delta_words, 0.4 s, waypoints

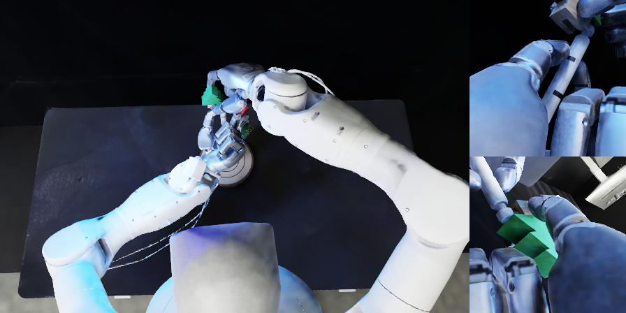R -56 840 461, -50 87 -4, 9 0 -100, 21, tips -45 -80 199, -44 -110 200, -26 -75 100, -5 -78 94, 13 -85 83. L -35 877 466, -5 -86 51, 99 1 12, 12, tips -39 85 192, -40 105 193, -25 76 99, -4 79 94, 15 84 84. Camera 1231, -1 93 36, 100 1 0

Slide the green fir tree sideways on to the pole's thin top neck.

R right 1 down 1 near 1 tipaway 0 close 21t500500500i500500500m500500500l500500500 L close 12
